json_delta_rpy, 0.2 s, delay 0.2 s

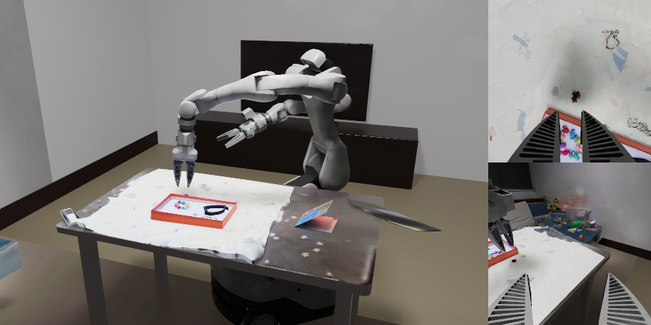R 354 -244 157, 93 4 -37, 3 -100 -1, 119. L 616 25 77, 9 -4 -100, -96 26 -10, 35. Camera 955 1754 808, -32 -88 -34, -94 34 0

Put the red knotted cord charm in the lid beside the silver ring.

{"left": {"position": {"x": -1.4, "y": -2.6, "z": -8.4}, "rotation": {"roll": 0.0, "pitch": 0.0, "yaw": -0.2}, "grip": 0.30}}
